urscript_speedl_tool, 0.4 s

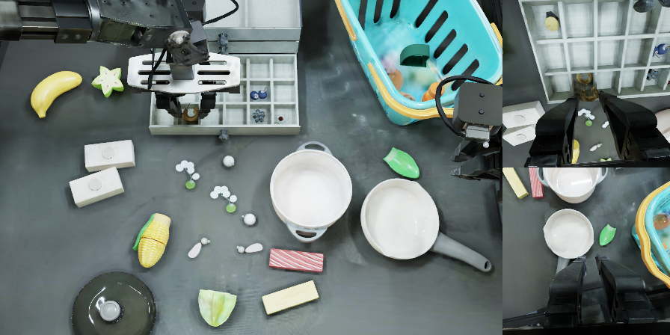R 271 704 278, -45 89 7, 16 0 99, 11. L -83 801 400, 2 100 1, 100 -2 0, 25. Camera 850, 1 93 36, 100 -1 0

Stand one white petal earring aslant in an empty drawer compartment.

speedl(in_tool([0.000, 0.000, 0.000, 0.00, 0.00, 0.00]), a=5) # right
rq_move(213) # right
speedl(in_tool([-0.001, 0.000, 0.000, -0.01, 0.00, 0.00]), a=5) # left
rq_move(104) # left
